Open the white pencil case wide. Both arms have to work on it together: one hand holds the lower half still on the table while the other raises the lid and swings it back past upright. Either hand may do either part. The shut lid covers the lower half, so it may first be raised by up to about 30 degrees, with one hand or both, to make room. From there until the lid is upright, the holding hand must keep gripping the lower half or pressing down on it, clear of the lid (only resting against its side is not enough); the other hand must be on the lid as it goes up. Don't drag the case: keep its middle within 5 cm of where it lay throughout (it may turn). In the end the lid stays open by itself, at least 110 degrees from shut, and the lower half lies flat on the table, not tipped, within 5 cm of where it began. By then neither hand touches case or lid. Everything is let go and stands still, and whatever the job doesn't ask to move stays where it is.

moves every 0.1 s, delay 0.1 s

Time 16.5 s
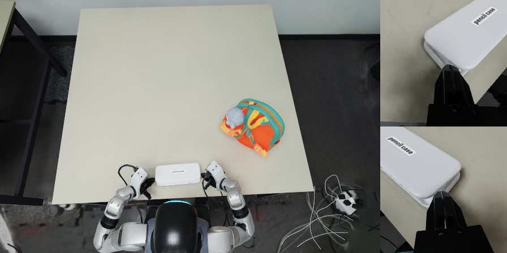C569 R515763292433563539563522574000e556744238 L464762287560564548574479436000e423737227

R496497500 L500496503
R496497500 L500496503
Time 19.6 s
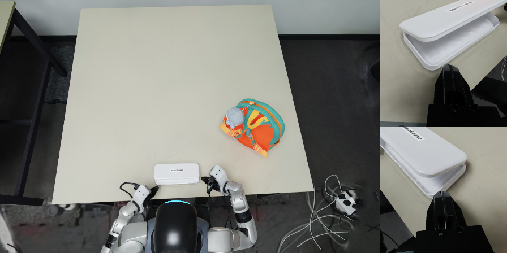C569 R516765287425556535556525579000e558744231 L470763277560545566577492437000e431734205

R506507501502502497500 L522505495511497502500
R506505502501502497500 L512504496505499503500
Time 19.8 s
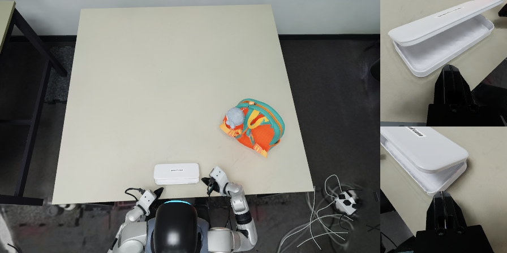C569 R516765287425555536556523579000e558744230 L475763277559539571578497437000e434734203

R506505501500503497500 L505504496
R507505502499503497500 L501503496
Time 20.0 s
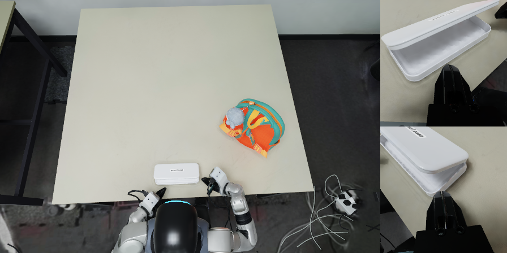C569 R516765287425555536556524579000e558744229 L476764276558538571578499437000e434734203

R507505502500503497500 L500503497
R507505503500503496500 L499503497
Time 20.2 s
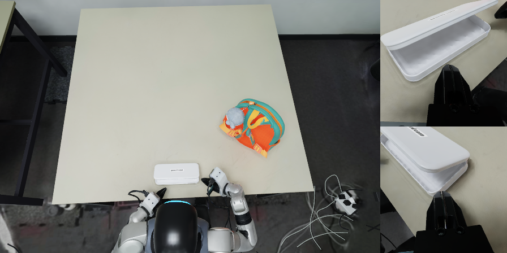C569 R515765287425555536556524579000e558744229 L476764276558539571578499437000e434734203

R507505503500503496500 L499503497
R507505503500503496500 L499503497
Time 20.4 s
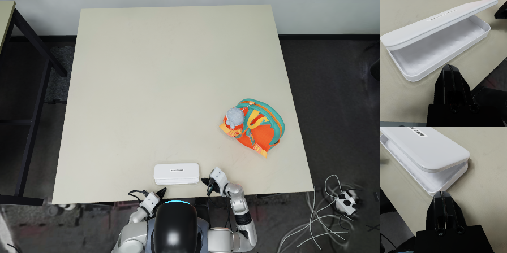C569 R515765287425555536556524579000e558744229 L476764276558538571578499437000e434734203

R507504503500502496500 L499503497
R507504503500502497500 L499503497
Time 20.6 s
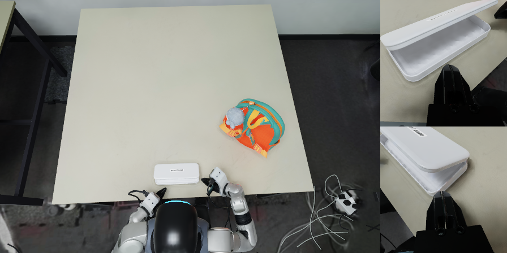C569 R515765287425555537556524579000e558744229 L476764276558538571578499437000e435734203

R507504503500502497500 L499503497
R507504503500503496500 L500502498
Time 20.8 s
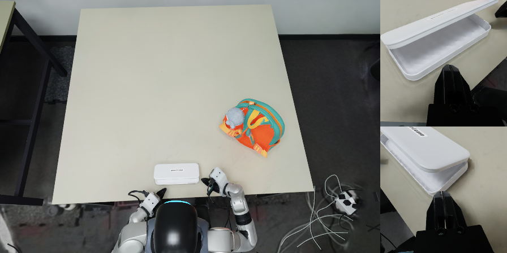C569 R515765287425555536556524580000e558744229 L476764276558539571578499437000e435734203

R508505503500503496500 L500502498
R508505503500503496500 L500502498
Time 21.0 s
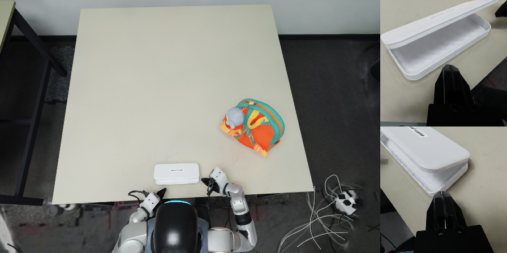C569 R515765287425555536556524580000e558744229 L476764276558539571578499437000e435734203

R508505503500503496500 L500502498
R508505503499503496500 L500502498
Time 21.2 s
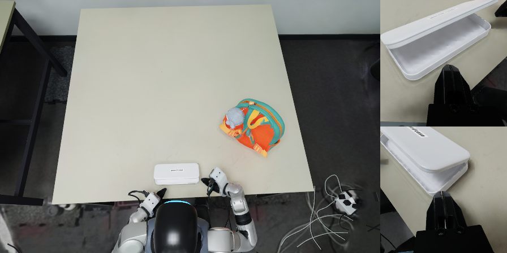C569 R515765287425555537556523580000e558744229 L476764276558539571578499437000e435734203

R508505503499503496500 L500502498
R508505503499503496500 L499501499
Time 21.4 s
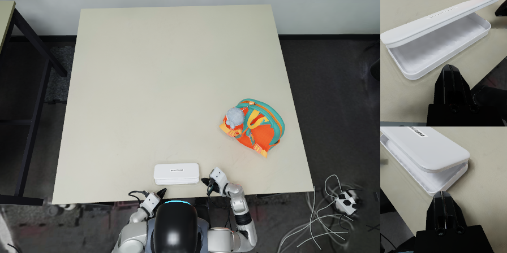C569 R515765287425555536556524579000e558744229 L476764276558540571578499437000e435734202

R507504504500503496500
R507504504500503497500
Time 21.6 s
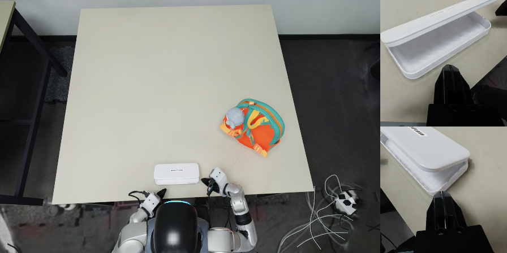C569 R515765287425555536556524579000e558744229 L476764276558540572578500437000e435734202

R507504504500502497500
R507504503500502497500
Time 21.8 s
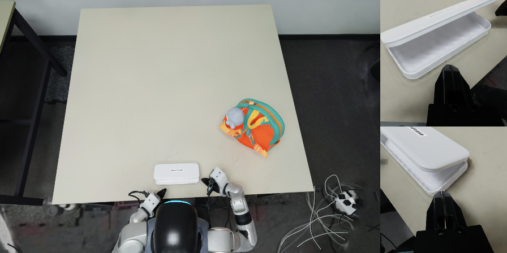C569 R515765287425555536556524579000e558744229 L476764276557540571578500438000e435734202

R507504503500502496500
R507504503500503496500
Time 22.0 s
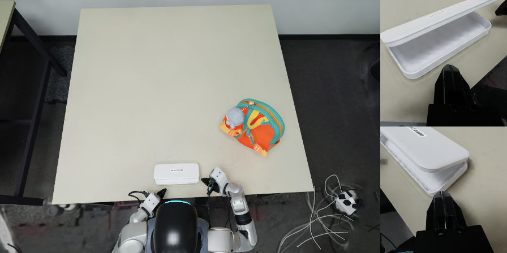C569 R515765287425555536556524579000e558744229 L476764276557540572578500438000e435734202

R507504503500503496500
R507504503500503496500
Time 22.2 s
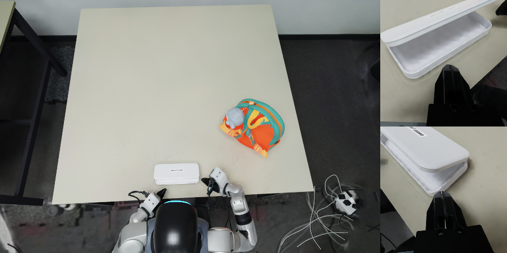C569 R515765287425555536556524579000e558744229 L476764276557540572578500438000e435734202

R507504503500502497500
R507504503500502497500
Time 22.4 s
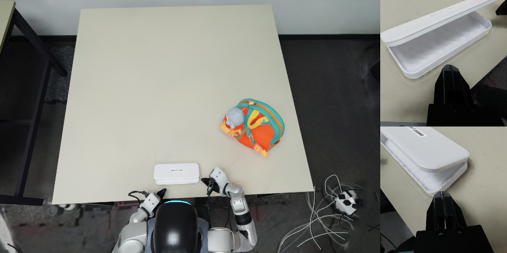C569 R515765287425555536556524579000e558744229 L476764276557540572578500438000e435734202

R507505503500502497500 L498500507
R507505503500503496500 L496501515
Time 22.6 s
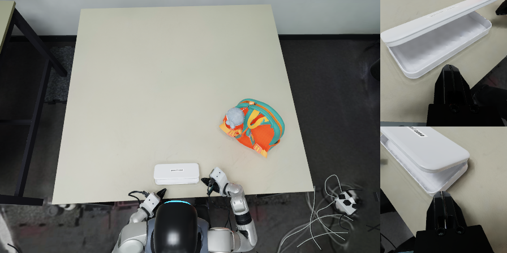C569 R515765287425555536556524580000e558744229 L475765276557540572578500438000e434735203

R507505503499503496500 L501501518
R507505503499503496500 L506503515
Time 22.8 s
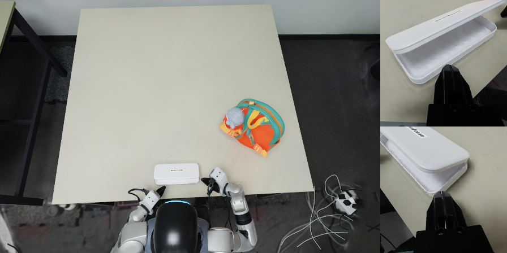C569 R515765287425555537556524580000e558744229 L475764280557539572578502438000e434737206

R507505503500503496500 L509504512
R507504503500502496500 L509503511
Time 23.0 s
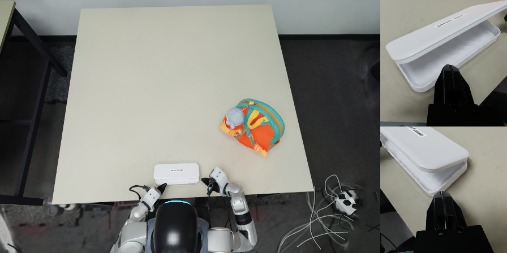C569 R516765287425555536556524579000e558744229 L476764282557540572578501438000e435739208

R506504502500502497500 L507505508
R507504502500502497500 L505506505
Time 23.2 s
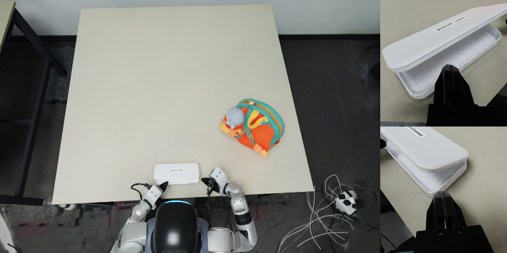C569 R516765287425555536556524579000e558744229 L478765284557540572578500438000e435741210

R506504503500502497500 L503508503
R507505502499503496500 L501510502
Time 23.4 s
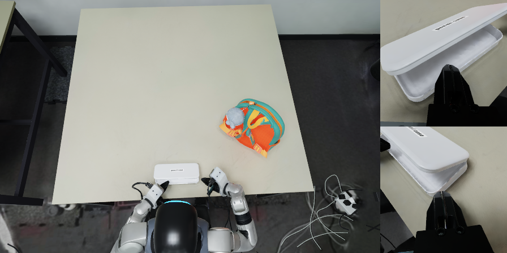C569 R515765287425555536556523580000e558744229 L479766284557541571578499438000e436741211

R507505502499503496500 L501508502
R507505503500503496500 L501507501
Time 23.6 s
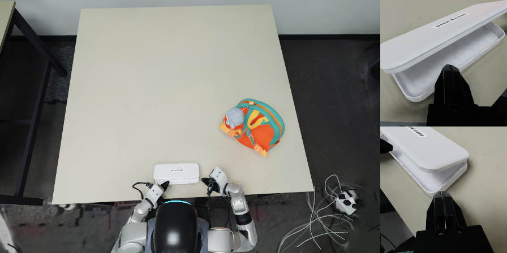C569 R516765287425555536556524579000e558744229 L479767285557539572578499438000e436742211

R507504503500502497500 L500507500
R507504503500502497500 L500506500
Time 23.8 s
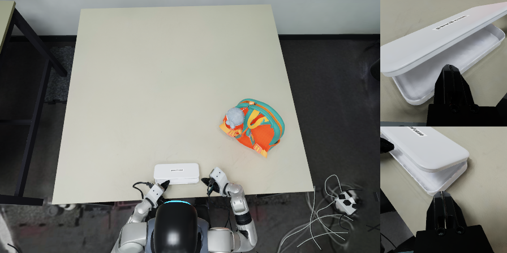C569 R515765287425555537556523580000e558744229 L479767285558538572578500438000e436742211

R507505503500503497500 L499506499
R507505503500503496500 L499506499
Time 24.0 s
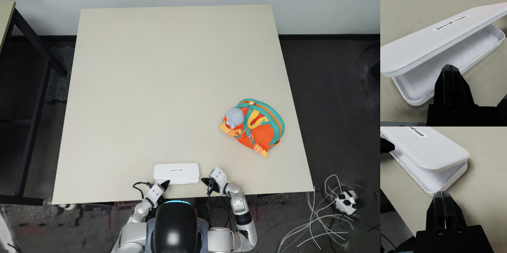C569 R515765287425555536556524580000e558744229 L479767285558538572578500438000e436742211

R507505503499503496500 L499506499
R507505502499503496500 L499506499
